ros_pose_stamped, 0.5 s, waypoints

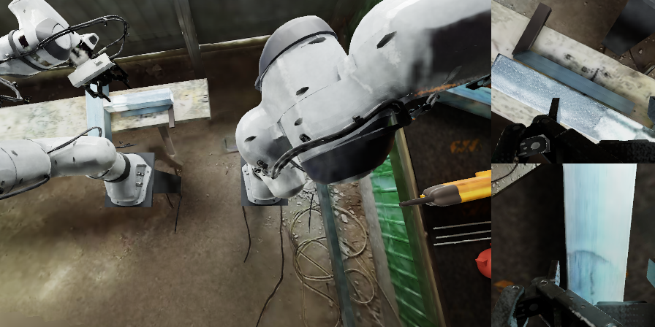R 172 -752 471, 0 1 -100, 94 -35 -1, 88. L 283 278 147, -31 -22 -93, -59 81 0, 87. Camera -113 -212 948, 14 0 -99, -1 -100 0
right_pose: {position: {x: 0.1717, y: -0.7519, z: 0.4711}, orientation: {x: -0.822, y: -0.570, z: -0.002, w: 0.005}}
right_gripper: {position: 0.0876}
left_pose: {position: {x: 0.2833, y: 0.2776, z: 0.1473}, orientation: {x: 0.303, y: -0.934, z: 0.058, w: 0.182}}
left_gripper: {position: 0.0875}

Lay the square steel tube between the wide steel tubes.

right_pose: {position: {x: 0.1747, y: -0.7434, z: 0.4572}, orientation: {x: -0.822, y: -0.570, z: 0.000, w: 0.002}}
left_pose: {position: {x: 0.2831, y: 0.2777, z: 0.1474}, orientation: {x: 0.302, y: -0.934, z: 0.058, w: 0.183}}
